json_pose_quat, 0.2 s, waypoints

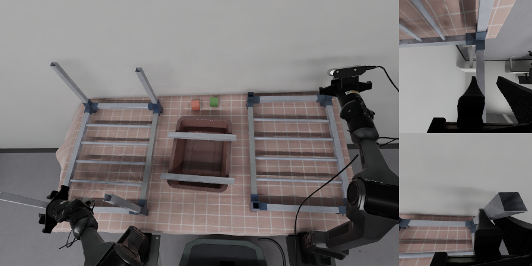R 520 -419 248, 89 -18 -43, -8 -97 25, 20. L 111 583 171, 16 85 -51, -98 18 0, 49. Camera 5 -2 941, 42 9 -90, 0 -100 -9
{"right": {"position": [0.520, -0.419, 0.248], "rotation": [0.127, 0.844, 0.031, 0.521], "gripper": 0.020}, "left": {"position": [0.111, 0.583, 0.171], "rotation": [0.380, -0.554, 0.669, 0.318], "gripper": 0.049}}

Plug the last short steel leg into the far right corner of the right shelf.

{"right": {"position": [0.518, -0.415, 0.239], "rotation": [0.119, 0.851, 0.029, 0.511], "gripper": 0.000}, "left": {"position": [0.112, 0.583, 0.171], "gripper": 0.050}}
